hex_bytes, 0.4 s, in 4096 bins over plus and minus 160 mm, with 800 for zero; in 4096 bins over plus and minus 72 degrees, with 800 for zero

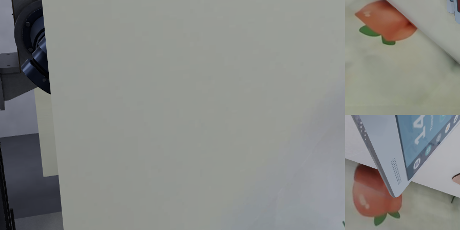R 235 566 1175, 39 84 38, -74 4 67, 92. L -91 566 1847, 28 63 72, -62 69 -37, 92. Camera 742, 0 37 93, 100 0 0

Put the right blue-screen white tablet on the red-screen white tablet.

7C78998CF8078007F3012800800800800800800007
